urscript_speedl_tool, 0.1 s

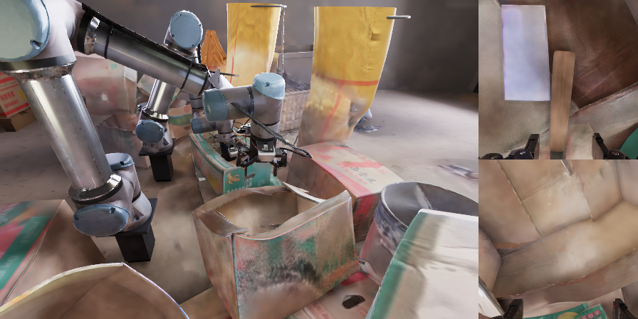R 67 442 619, -1 98 20, -100 -1 0, 88. L -40 696 987, 11 97 -21, 98 -14 -11, 55. Camera 803, 0 53 85, 100 0 0

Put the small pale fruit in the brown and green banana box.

speedl(in_tool([0.000, 0.000, 0.000, 0.00, 0.00, 0.00]), a=5) # right
rq_move(0) # right
speedl(in_tool([0.029, 0.023, -0.113, 0.10, 0.16, 0.07]), a=5) # left
rq_move(96) # left
